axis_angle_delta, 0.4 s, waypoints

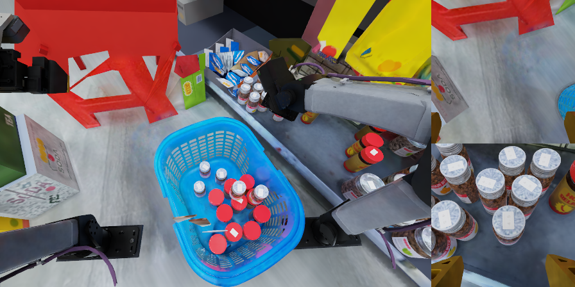R 385 -245 243, 59 -40 -71, -58 -82 -2, 62. L 277 351 435, 47 0 -88, -2 -100 -1, 93. Camera -13 8 694, 49 -4 -87, -4 -100 2

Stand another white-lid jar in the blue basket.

right position: 3.3 -2.6 -4.0; rotation: -0.54 0.56 0.63 1.0
left position: 0.0 0.0 0.0
